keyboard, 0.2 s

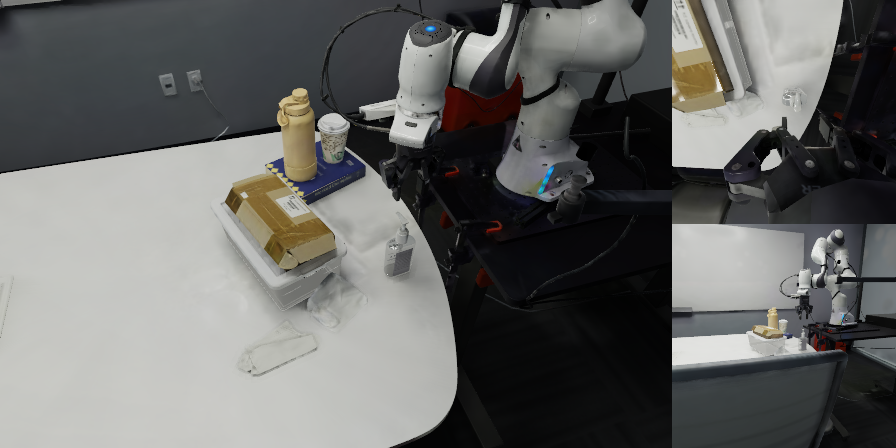R 153 676 779, 0 100 0, 92 1 38, 53. Camera 935, 0 70 71, 100 0 0

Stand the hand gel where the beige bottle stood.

> x1
